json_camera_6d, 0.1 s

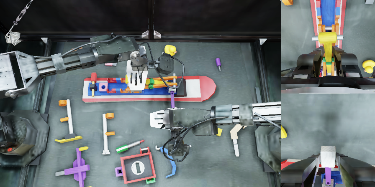R 115 81 817, 10 10 99, -99 4 10, 23. L -9 -46 819, 10 35 93, 2 -94 35, 15. Camera 849, -4 -35 -94
{"right": {"position": [0.115, 0.081, 0.817], "rotation": [0.029, 0.994, -0.103, -0.994, 0.039, 0.100], "gripper": 0.023}, "left": {"position": [-0.009, -0.046, 0.819], "rotation": [-0.994, 0.015, 0.106, 0.023, -0.938, 0.346], "gripper": 0.015}}

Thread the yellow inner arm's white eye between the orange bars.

{"right": {"position": [0.115, 0.079, 0.819], "rotation": [0.033, 0.994, -0.104, -0.994, 0.043, 0.098], "gripper": 0.012}, "left": {"position": [-0.008, -0.048, 0.814], "rotation": [-0.994, 0.018, 0.112, 0.022, -0.938, 0.346], "gripper": 0.001}}
